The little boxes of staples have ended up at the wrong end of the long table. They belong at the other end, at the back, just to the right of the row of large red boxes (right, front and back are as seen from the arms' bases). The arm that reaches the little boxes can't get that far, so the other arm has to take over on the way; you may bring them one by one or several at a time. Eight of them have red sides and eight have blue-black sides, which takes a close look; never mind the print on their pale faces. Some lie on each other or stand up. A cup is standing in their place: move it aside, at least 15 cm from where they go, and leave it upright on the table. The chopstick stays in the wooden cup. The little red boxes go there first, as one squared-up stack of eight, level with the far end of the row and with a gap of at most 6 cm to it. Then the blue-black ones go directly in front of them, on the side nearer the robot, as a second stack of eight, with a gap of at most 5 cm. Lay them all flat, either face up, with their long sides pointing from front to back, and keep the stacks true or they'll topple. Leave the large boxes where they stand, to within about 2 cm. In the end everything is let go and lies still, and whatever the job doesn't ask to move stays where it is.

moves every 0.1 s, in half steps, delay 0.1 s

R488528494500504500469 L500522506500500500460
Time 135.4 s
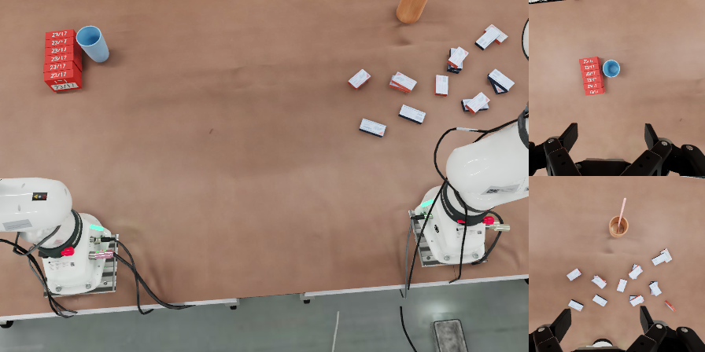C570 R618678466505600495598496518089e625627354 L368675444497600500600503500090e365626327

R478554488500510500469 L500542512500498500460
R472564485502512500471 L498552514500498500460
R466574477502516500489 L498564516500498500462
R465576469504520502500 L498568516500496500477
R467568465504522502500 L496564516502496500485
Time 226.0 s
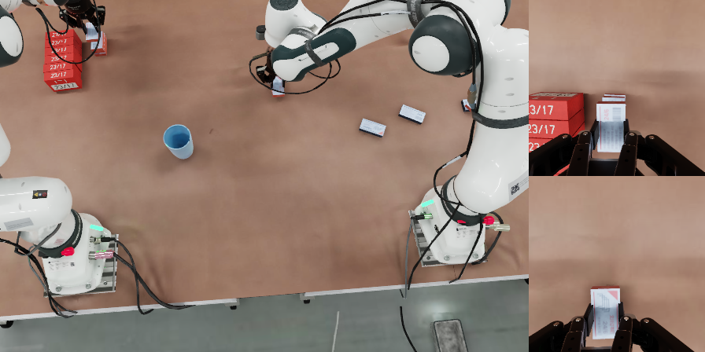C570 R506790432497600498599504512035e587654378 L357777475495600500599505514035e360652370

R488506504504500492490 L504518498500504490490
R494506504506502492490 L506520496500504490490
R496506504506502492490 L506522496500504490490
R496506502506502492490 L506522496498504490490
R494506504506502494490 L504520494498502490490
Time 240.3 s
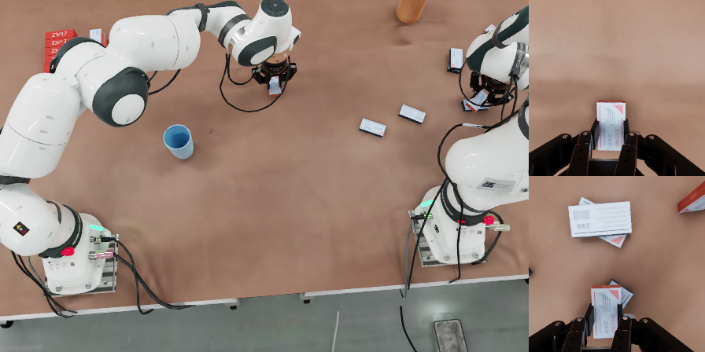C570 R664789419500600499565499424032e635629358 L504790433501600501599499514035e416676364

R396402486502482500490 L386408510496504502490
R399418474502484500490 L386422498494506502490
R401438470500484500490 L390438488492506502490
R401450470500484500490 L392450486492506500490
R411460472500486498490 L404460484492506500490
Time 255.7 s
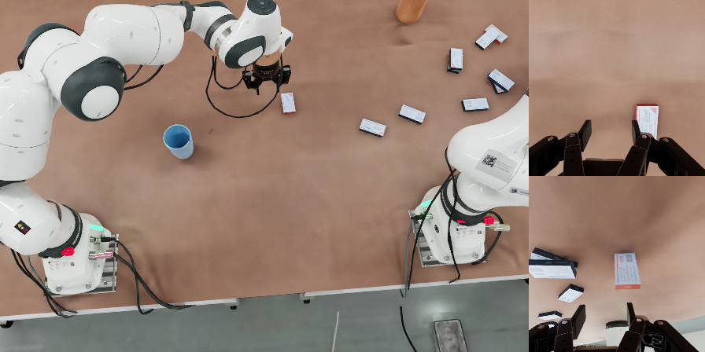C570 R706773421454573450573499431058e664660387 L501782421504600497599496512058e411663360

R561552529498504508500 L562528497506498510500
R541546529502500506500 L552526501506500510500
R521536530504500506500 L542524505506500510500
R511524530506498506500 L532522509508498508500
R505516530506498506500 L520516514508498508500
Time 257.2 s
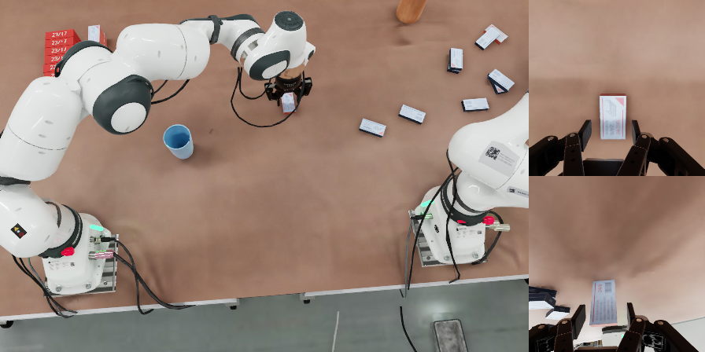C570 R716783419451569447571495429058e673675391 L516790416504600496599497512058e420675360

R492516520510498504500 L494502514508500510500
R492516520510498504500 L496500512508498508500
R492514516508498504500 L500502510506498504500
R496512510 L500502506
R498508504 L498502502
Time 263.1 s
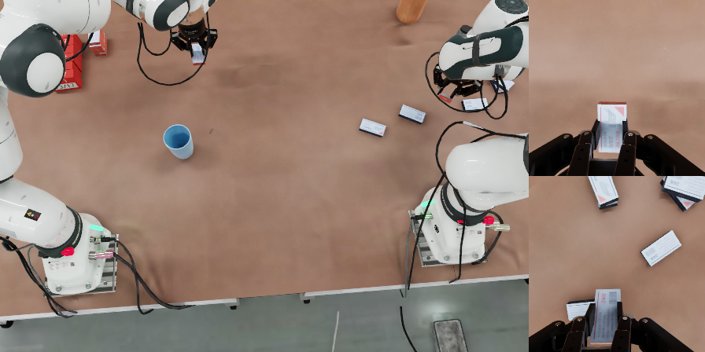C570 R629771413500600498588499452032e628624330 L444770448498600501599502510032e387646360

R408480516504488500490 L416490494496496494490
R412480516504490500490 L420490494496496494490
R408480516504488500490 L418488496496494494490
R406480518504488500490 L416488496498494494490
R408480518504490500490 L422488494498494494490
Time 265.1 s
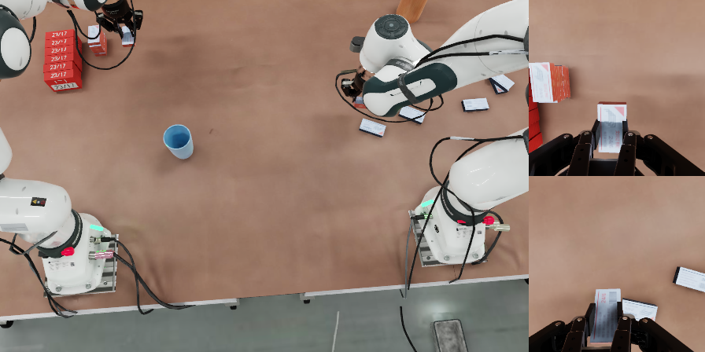C570 R566772409503599512599499487032e617625338 L388770465497600501599503510032e370644362

R394518522532502499490 L434492511498496492490
R397520528532502499490 L436496511496496492490
R399518534532502499490 L438500511496494492490
R415514534522504502490 L458502505496494494490
R423512534520504502490 L466502503496494494490
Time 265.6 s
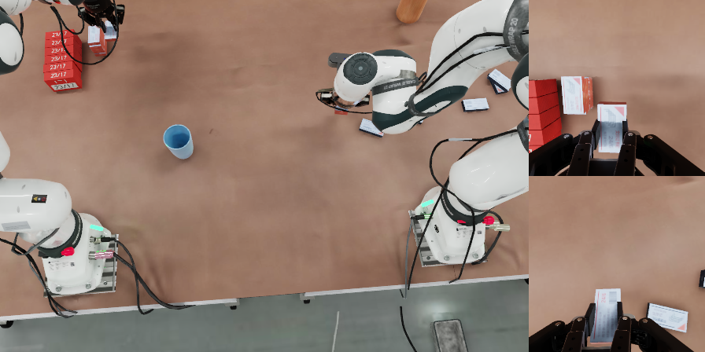C570 R553776407505594533599499488032e612626345 L375768469497600502599503510032e366645363

R429508535520502500490 L474502501494496492490
R433506535520502500490 L474500501494496492490
R435506533518502500490 L472500501496494492490
R439504533516504502490 L476500498496494492490
R443502533516504502490 L480500496496494492490
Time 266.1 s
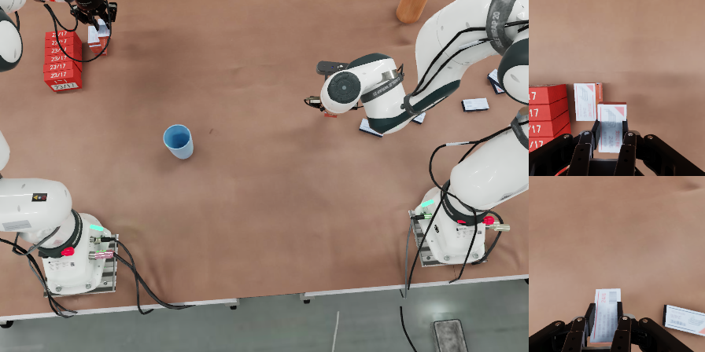C570 R546779408506591541599498488032e608629350 L369769472497600502599503510032e364646365

R445502533516504502490 L482500494496496494490
R445502533516502502490 L484498494496496494490
R443502531516502502490 L484498494496496494490
R449500531512502504490 L488498494496494492490
R453498531510502504490 L492500492496494492490
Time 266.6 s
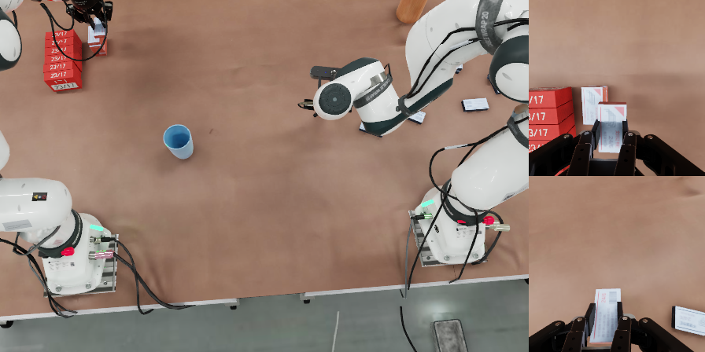C570 R543780408508588546599498488032e606630352 L367769473497600502599503510032e364647365

R459496533508504504490 L494500490496494492490
R463494533508504504490 L498500488494496492490
R463494533508504504490 L500500488496496492490
R463494531508502504490 L500498490496496492490
R465496527506502504490 L498498492496496494490
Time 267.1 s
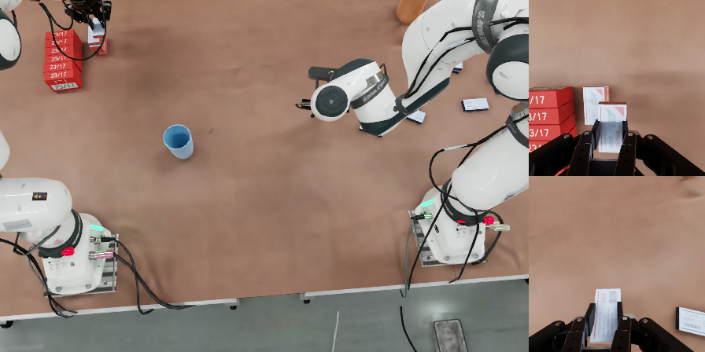C570 R541780409508587548599498487032e604631354 L366769473498600501599502511032e363647366

R472498521 L498498494
R484500512 L500498496
R496498508
R504498502
R506496500
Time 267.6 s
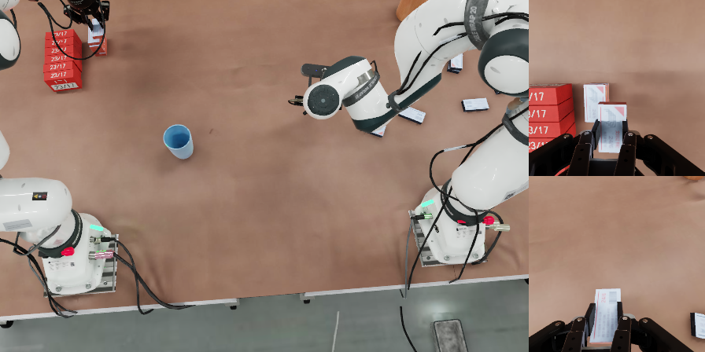C570 R537780412507587550599500486032e603632357 L365769472500600499599500512032e363647366

R506496500
R506496498
R506496498
R504496498
R504496496
R504496496
R506496498
R506496498
R506496498
R504496498
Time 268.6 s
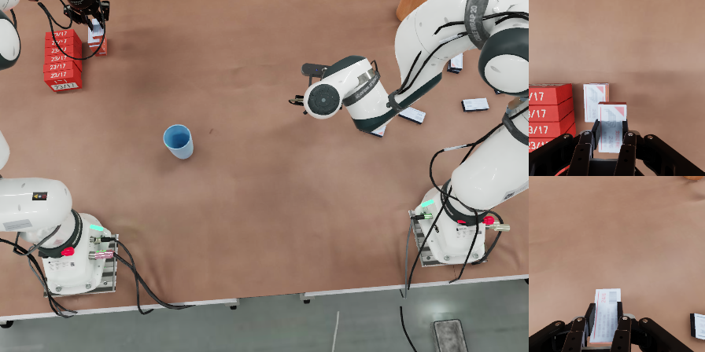C570 R537780412507587549599500486032e603632357 L365769472500600499599500512032e363647366

R504494500
R502494500
hold
hold
R470510499512500500490 L476502506
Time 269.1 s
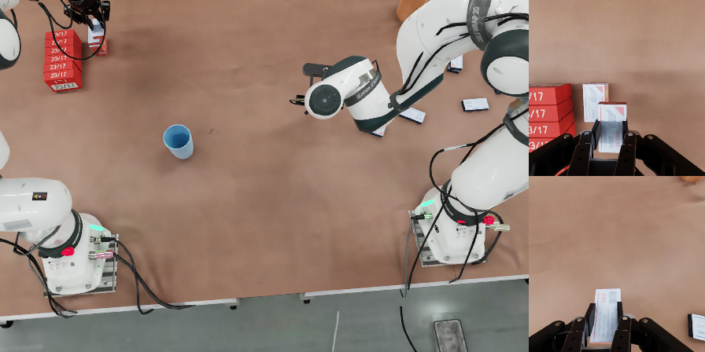C570 R538779412507586550599500486032e603632356 L366769472500600499599500512032e363647366

R442522497524500498490 L456506515
R432526495530500495490 L448506517
R418538494530500495490 L452512519
R416546498526502495490 L466516517
R422550504522502496490 L478518514
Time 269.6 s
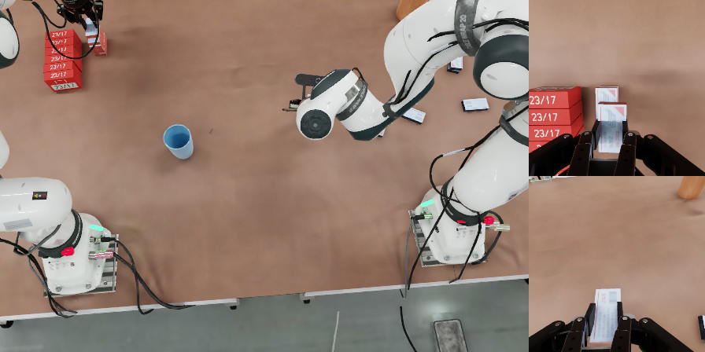C570 R532779411508577563599500487032e598634357 L360769473500600499599500512032e361648366

R432550507518502496490 L486516514
R448552509510502498490 L490520514
R462550509 L490522512
R472546509 L490524512
R478540508 L490524512
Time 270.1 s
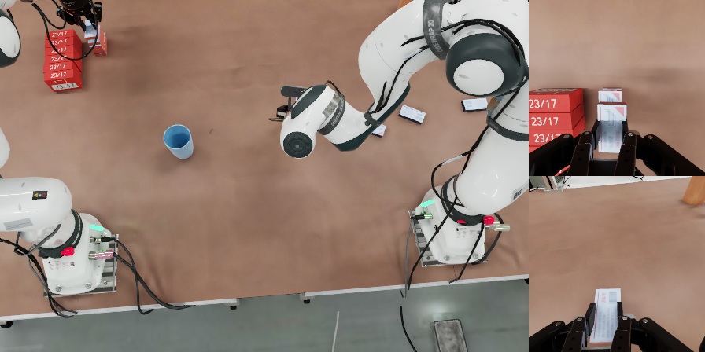C570 R524784410509571569599500487032e590640361 L358772473500600498599500512032e361650368

R480538506 L490524514
R480540506 L490524516
R480538506 L488522516
R482536506 L490516516
R482532504 L490510516
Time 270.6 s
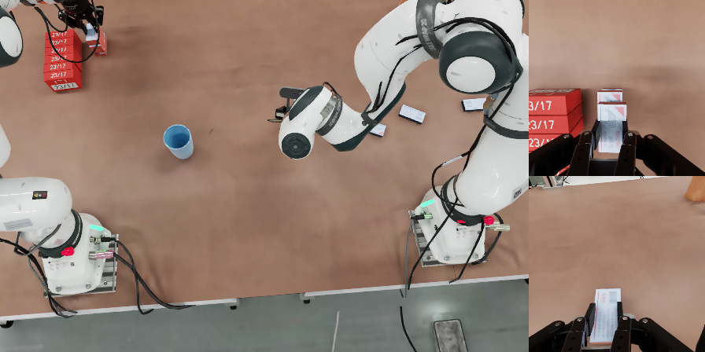C570 R523786411509572569599501487032e588642363 L358776473500600498599500512032e361651369

R484528504 L490506514
R484526504 L492504514
R484524504 L492504514
R486524502 L492504512
R490520502 L496504508
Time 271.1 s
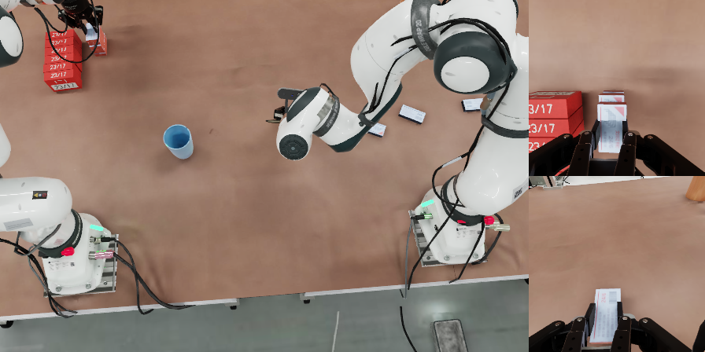C570 R522788411509571570599500487032e587643364 L357776474500600499599500512032e360652370

R496514502 L500504504
R500504502 L504502502
R502496502 L504500500
R502492500 L504498500
R502492498 L504498500
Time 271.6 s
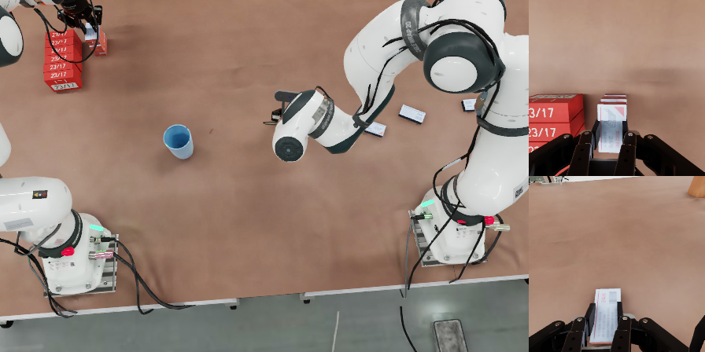C570 R521791412510571570599500486032e584646366 L356777475500600499599500512032e360652370

R504492498
R504492498
R504492498
R504492498
R504492498
R504492498
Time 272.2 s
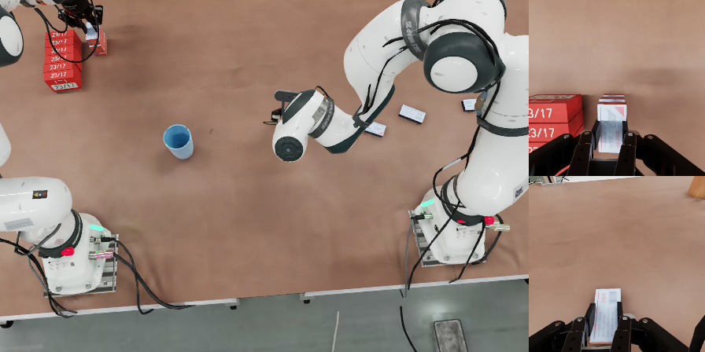C570 R521791412510571570599500486032e584646366 L357777475500600500599500512032e360652371

R504494498
R506498496
R506500494
R506502496
R504500498
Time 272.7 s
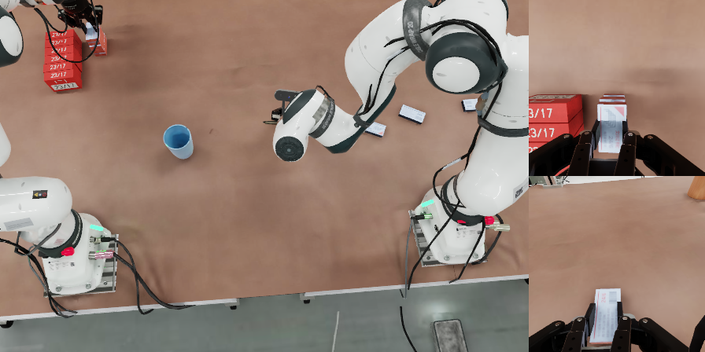C570 R521790412510571570599500487032e584645365 L357777475500600500599500512032e360652371

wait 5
R500510500 L500504498
R500516500 L498508498
R500516500 L498508498
R498516500 L498508498
R498516500500500500527 L498506498500500500527
R498516500500500500527 L500506498500500500527
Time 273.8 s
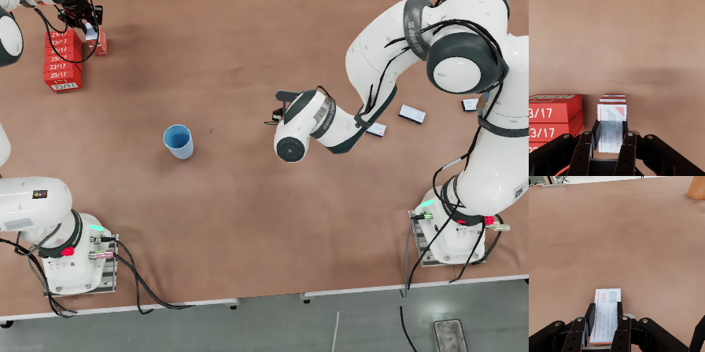C570 R522790411510570570599500487032e585645365 L357777475500600499599500512032e360652370

R500490502500500500527 L502474498500500500527
R500466502500500500516 L504442498502500500519
R520444510498504502500 L506440496500500502506
R540426517494506502500 L508444492
R554426517492508500500 L510460490
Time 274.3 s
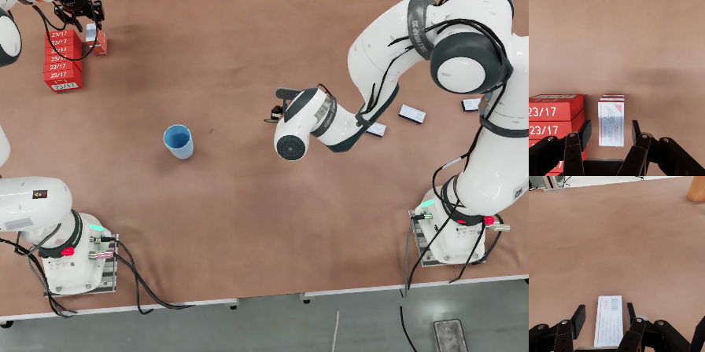C570 R521788412509570571599501486058e586644365 L357774475500600500599500512059e360651370

R570426521492508500500 L530476481
R578432520490510500500 L549486473498500502500
R576440518490510502500 L561490467498500502500
R580450520490510502500 L575488456498500502500
R582458522490510502500 L583486450500500504500
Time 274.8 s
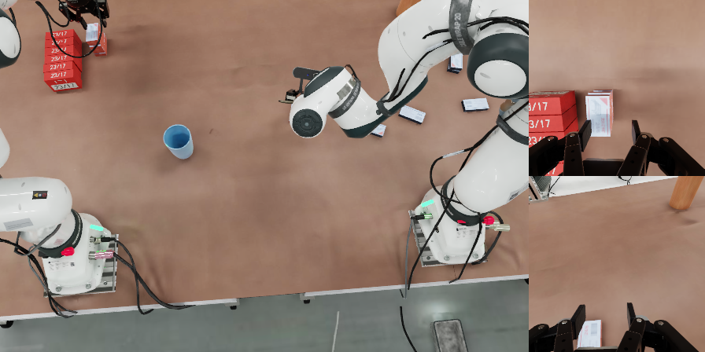C570 R533775418512574567598503480058e598634357 L364770474502600499599499510058e362649368

R578466522490508500500 L577486448
R579472524490508502500 L579486448502500504500
R581476528490510502500 L577488448
R575480526492510502500 L571488453502500504500
R577482528492510502500 L573490452502500506500
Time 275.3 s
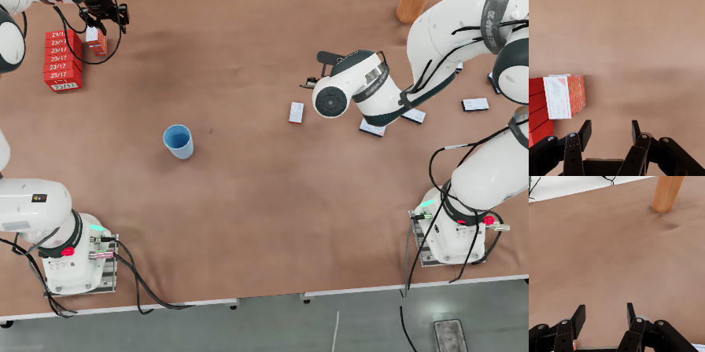C570 R548771423514577562597503474058e607629351 L380770468502600498600498508058e366646364

R579484528490510504500 L575490452504500506500
R573486529490508504500 L569490455504500506500
R577488530490508504500 L571490455504502506500
R579488532492508504500 L571488453504502506500
R573488531492508504500 L565488457504500508500
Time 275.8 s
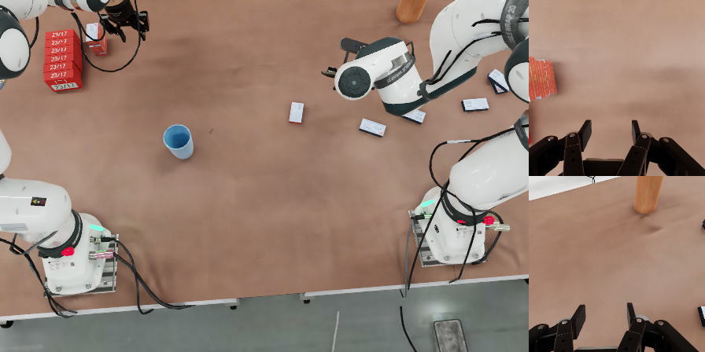C570 R562770428516580558595504468058e612627348 L395770462503600498600497506058e370644362

R575488534492508504500 L569490457504500508500
R575488536492506504500 L569490457504502508500
R571488535494506504500 L563490459506502508500
R575488536494506504500 L565490459506502508500
R577488538494506504500 L565490459506502508500
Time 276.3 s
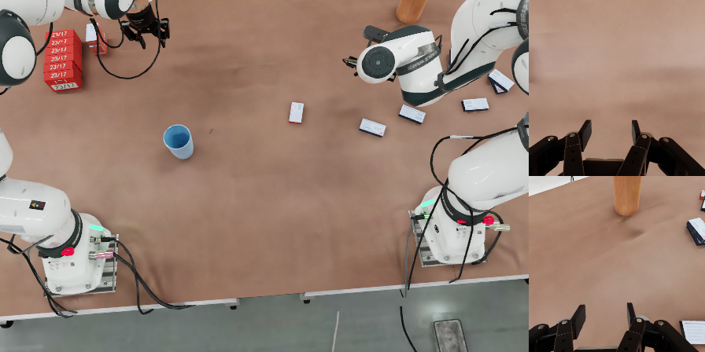C570 R578770435518583552592505461058e617626348 L413770454504600497600496503058e375643359

R573488537494506504500 L561490461506502508500
R575488538494506504500 L563490461506502510500
R577490538494506504500 L565490461506502510500
R573490537494506504500 L561492465506502510500
R575490538494508504500 L565492463506502508500
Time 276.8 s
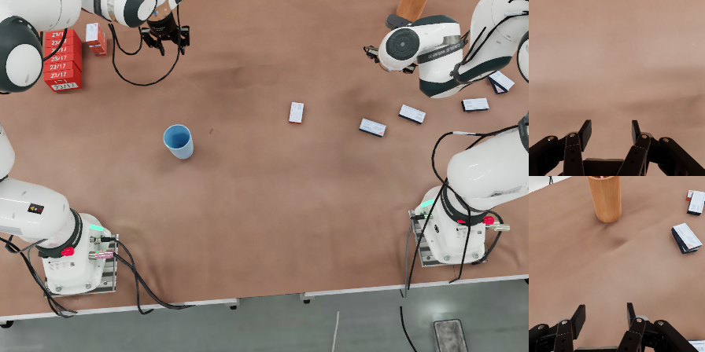C570 R592770441519586548590505456058e620626349 L428770448504600497600496501058e380642358

R577492540492508504500 L565492465506502508500
R571492539492508504500 L561494469506502508500
R573494543492508504500 L565494469506502508500
R575494546494508504500 L569494471506502508500
R571496547494508504500 L565496475506502508500
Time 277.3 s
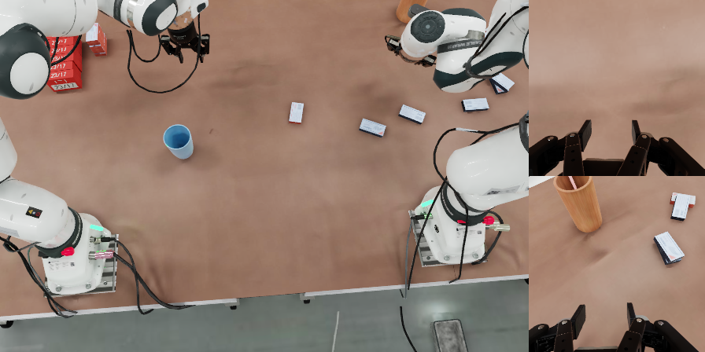C570 R607769445520588543587505450058e624626350 L443769440503600497600496499058e384642356

R573498553494508504500 L572498477506502508500
R575500556492508504500 L576500480506502508500
R571504557492506504500 L572502485506502508500
R573510559492506506500 L576508482504502508500
R577516560492508506500 L578512482504502508500
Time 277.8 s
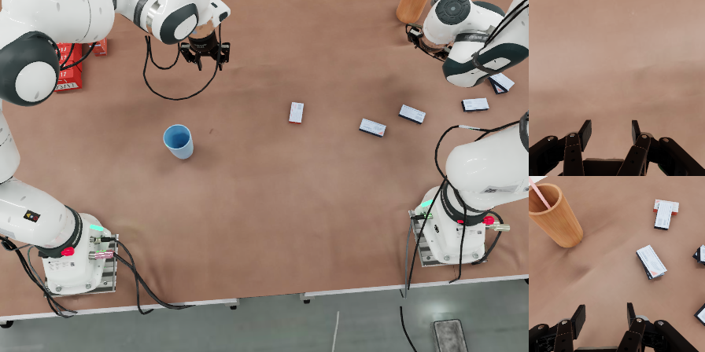C570 R622768450520590538583504445058e627626351 L458768433504600498600496496058e389643355

R573518559492506506500 L574512484504502508500
R577520560492506504500 L578516484504502508500
R579524562492508504500 L580518482504502508500
R575524560492508504500 L574518486506502508500
R577528560492506504500 L576522484506502508500
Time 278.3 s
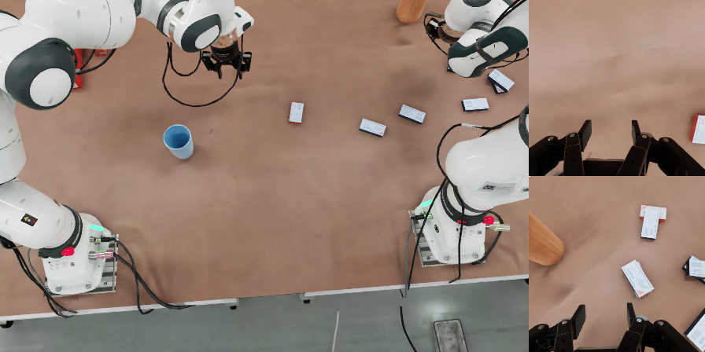C570 R636769456520593532579504439058e629628356 L473771427504600497600496493058e395647356

R579530560492506504500 L580524484506502508500
R575530558492506504500 L574524486506502508500
R575534560492508504500 L578528486506502508500
R575538560492508504500 L580530486506502508500
R571538559492506502500 L574530488506500508500
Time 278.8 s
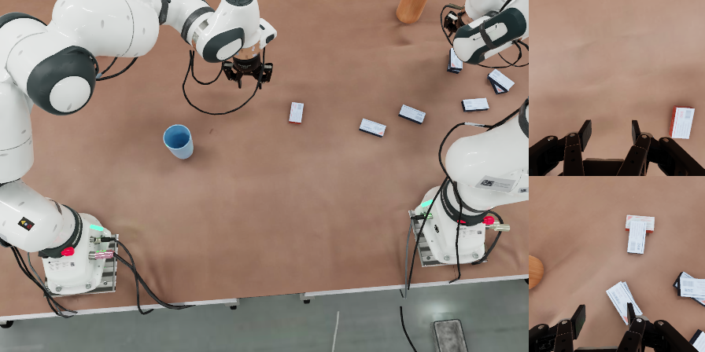C570 R649771462519594528576504435058e633630362 L486774421503600497600496491058e402651357

R573542557490506502500 L578532486506500508500
R575544556488508504500 L580534486506502508500
R571544557490508504500 L576532488506502508500
R573544559490508504500 L580534488506502508500
R575546558490508504500 L582534488508502508500
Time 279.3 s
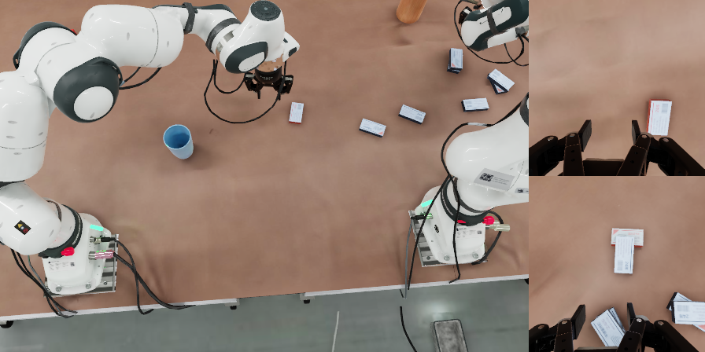C570 R664777469519595523572503430058e639636371 L502780415503600496599497488058e411660358

R571546555488506504500 L578534490508502506500
R565544553490506504500 L570532495508500506500
R555542549490504506500 L556528499508500506500
R545538545492504506500 L544524503508500508500
R535534539492502504500 L536518507510498508500
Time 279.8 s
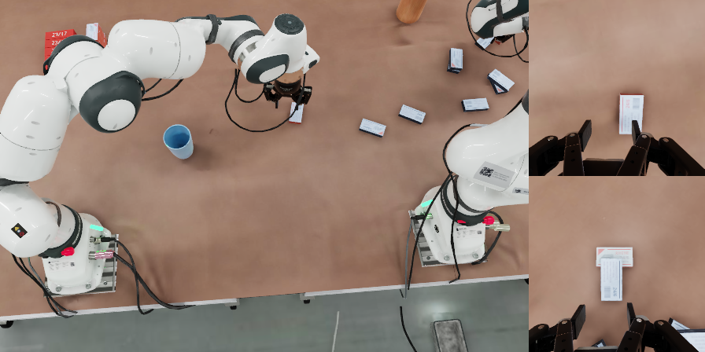C570 R677782474518597518568501426058e645642378 L515786409503600496599497486058e418669358

R529530535494502504500 L528514509510498508500
R523528532494502504500 L524512510510498506500
R517524528494500504500 L516510512510498506500
R513526526494500504500 L510510512510498506500
R510528524496498504500 L506512514510498508500
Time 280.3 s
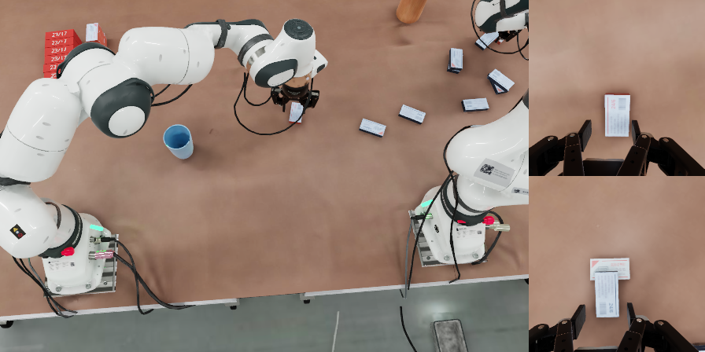C570 R682784477518597516566500425058e647645381 L520788408503600495599496486058e422674358

R508530524 L504514514510498508500
R508532522 L504514512510498508500
R506528522 L504512512510498508500
R504524522 L502508514510498508500
R502520522 L502504514510498508500
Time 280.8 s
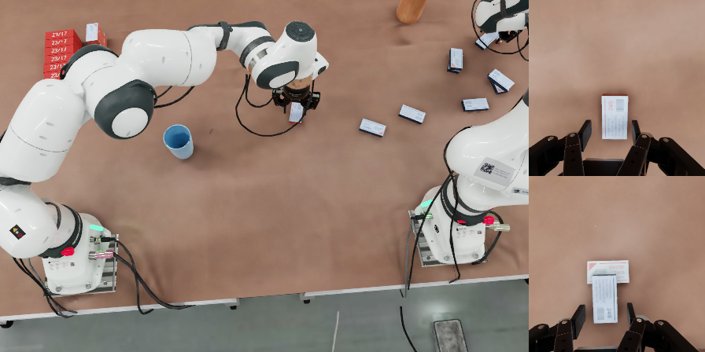C570 R683787477518597515566500425058e649647383 L521790408503600495599497486058e422676358

R502516522 L500502514510498506500
R502514520 L500500514510498506500
R502512512 L498500514510498506500
R500506506 L500500510508498506500
L500502508506498504500
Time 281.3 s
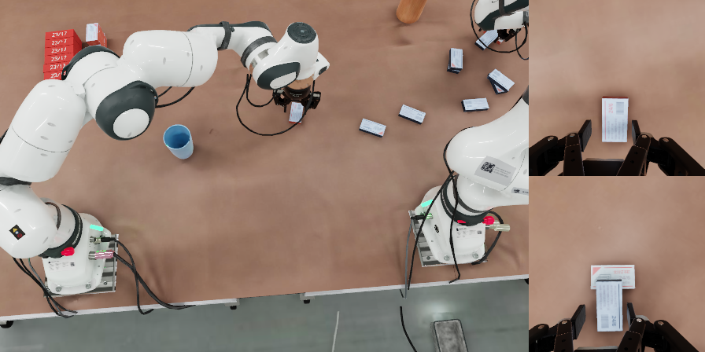C570 R683789480516597515567501425058e649649385 L521790409501600498599498486058e423676358

R500496496 L500502504
R500494496 L500502504
R500494494
R500496494
R500496494
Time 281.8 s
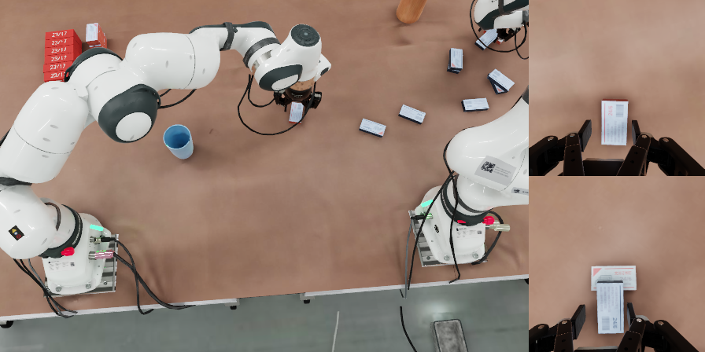C570 R683789481516598515567500425058e650650386 L521791410500600500599500487058e424677357

R500496494
R500496496
R498496496
R498496496
R498496496
R498496494
R498496494
R498498494
R498500494
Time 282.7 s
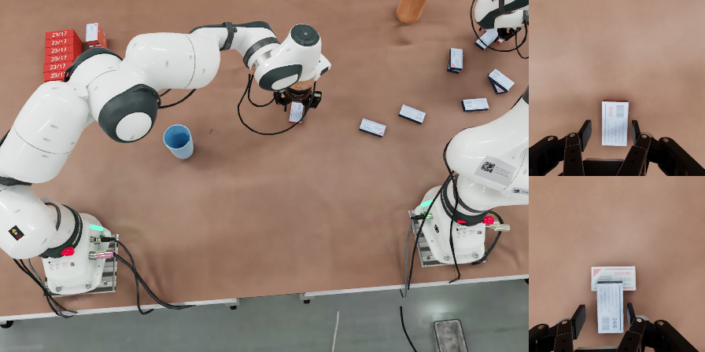C570 R684789481516598515566500425058e650650385 L521791410500600500599500487058e424677357

R498500496
hold
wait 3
R500512496500502498500 L502510496498504500500
R500524490502504498500 L506520494
R502530492 L508526494
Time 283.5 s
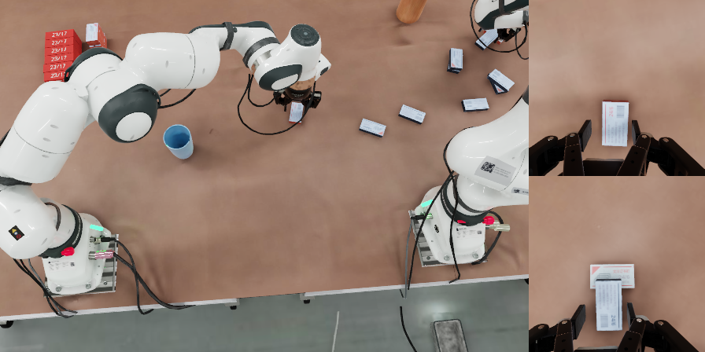C570 R683789480516598514566500425058e649649385 L521791410500600500599500487058e424677357

R504532498 L508530496
R504528506 L508524500
R504524512 L510514502
R504520514 L512508504502506498500
R504518516 L512504504502506498500
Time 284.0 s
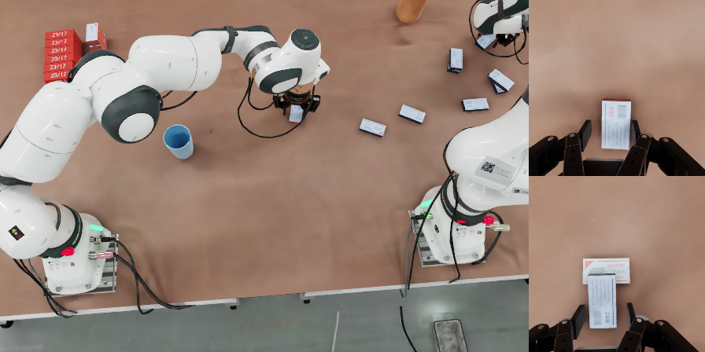C570 R683791477516598514566500425058e649650385 L520794409499600499599501487058e424679357

R504518516 L512502504502506498500
R504518516 L510504504502506498500
R504516514 L508504504
R504512512 L508504502
R506506512 L506504502
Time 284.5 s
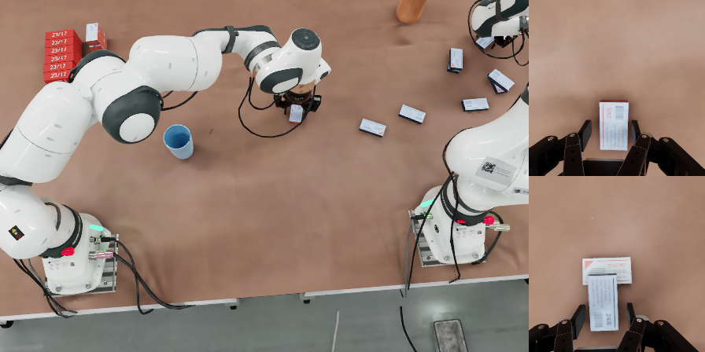C570 R683793477516598515565501424058e649651387 L521794409499600499599501485058e425680357

R508500510 L504502500
R506496508
R504496504500498498460 L500498500502500500460
R502498500500498498460 L500498500500500500460
R500500496498500500460 L498498500500498500460
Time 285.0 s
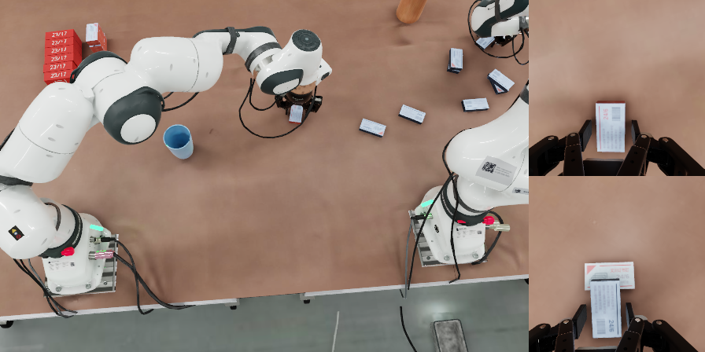C570 R684794479518597516565500424047e649652388 L522795409500600499599500484050e425680357

R500500496498500500463 L496498502500498500460
R498500496498500500466 L496498500500498500466
R498500496498500500466 L496498500500498500466
R498500496498500500466 L496498500500498500466
R498500496
R498500496
hold
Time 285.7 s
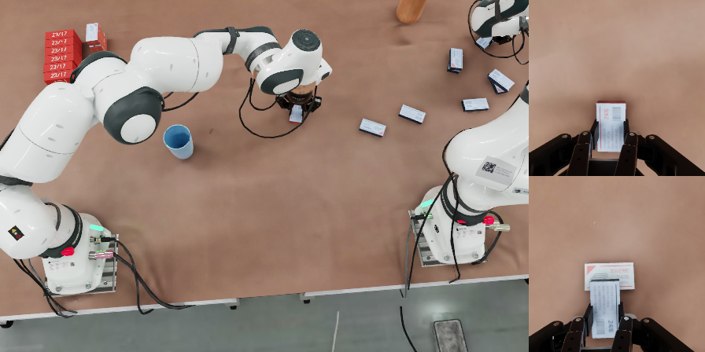C570 R684794479518597515566500424035e649652388 L522795409500600500599500484035e425680357

hold
R494478496 L492476500
R488454494 L486454502
R454422481498492502490 L452422515
R421394472498486502490 L416398524498494502490
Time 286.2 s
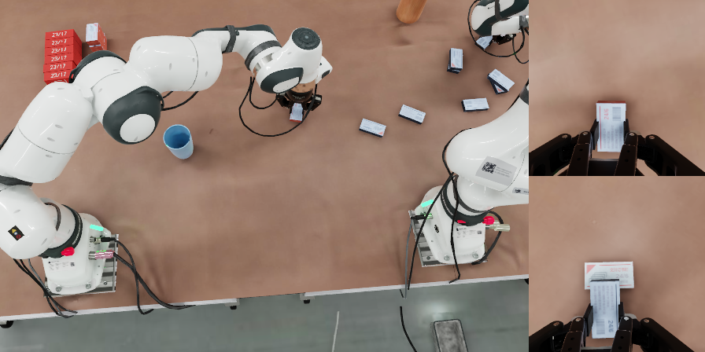C570 R683792479518597514566499425035e648650386 L523792411501600501599499484035e424678357

R387382454498478504490 L381390530496494504490
R407408452498480504490 L394416514496496504490
R399414438496480504490 L386420508494496502490
R407436438496480504490 L396442498492498502490
R403450440496480506490 L400454498492500500490
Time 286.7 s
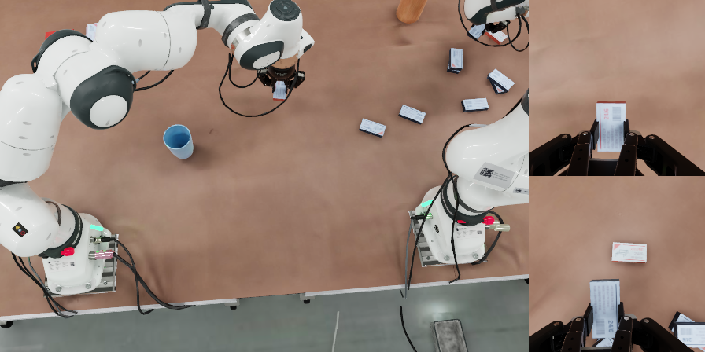C570 R669778477517598514572498430035e642641378 L509777420500600503599501489035e415665358

R399456444498482506490 L404460502492500498490
R419466452498484506490 L426470498492500496490
R419472452498486506490 L426476500492500496490
R417476452498484506490 L424480502494500496490
R409478450498484506490 L418482506494500496490
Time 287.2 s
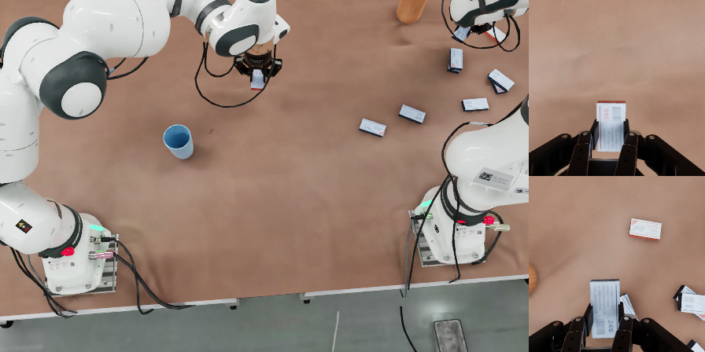C570 R652772470515598513579496438035e636635370 L491770425498600502600502492035e405654357

R423478456498486506490 L430484501494502496490
R421480454498486504490 L426486506494500496490
R419480454498484504490 L424490508496500496490
R411484450498484506490 L416492512496500496490
R423484456500488506490 L430492505496500496490
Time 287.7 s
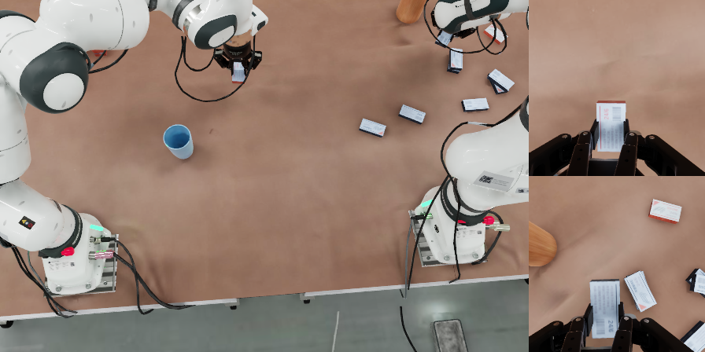C570 R637771465513598512584496446035e632632366 L476769430498600502600502495035e398649356

R423484454500488504490 L428492507496500494490
R421484454498486504490 L426490508496500494490
R411484452498486504490 L418492512496500494490
R425484458498490506490 L432492507496502496490
R429484457500492506490 L430490509496500496490
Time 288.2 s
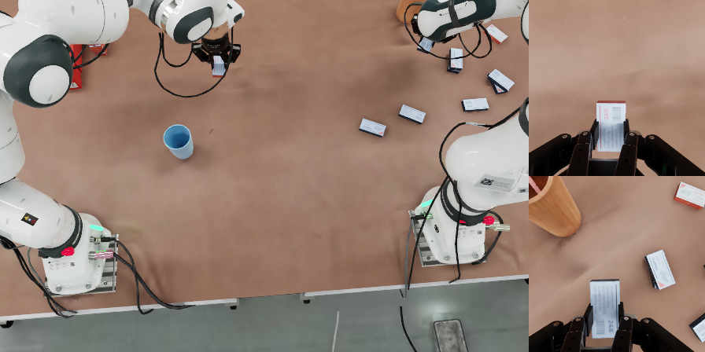C570 R622771459511599511589495454035e628631363 L461769436498600501600502497035e392645356

R433484457500492504490 L430490509
R429484455500490504490 L424492514498500494490
R439484461500492504490 L436492509498500494490
R433484459498492504490 L432492509498500494490
R427484457498492504490 L430492509496500494490
